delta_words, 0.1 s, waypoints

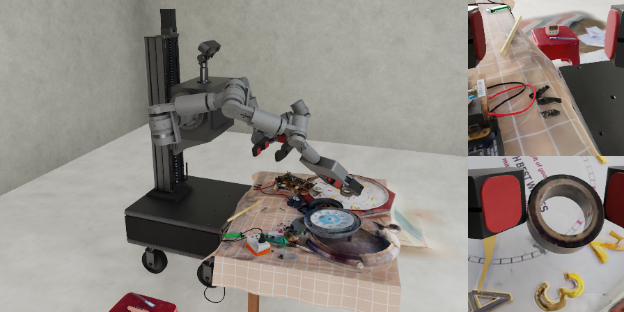R 503 787 1735, 60 64 47, 63 -2 -78, 29. L 158 711 1970, -55 21 -81, -82 5 57, 106. Base. Camera 861, 0 34 94, 100 0 0

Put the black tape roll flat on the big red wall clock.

R right 1 down 14 near 2 tipnear 1 cw 2 close 10 L right 0 tipaway 0 B500500500
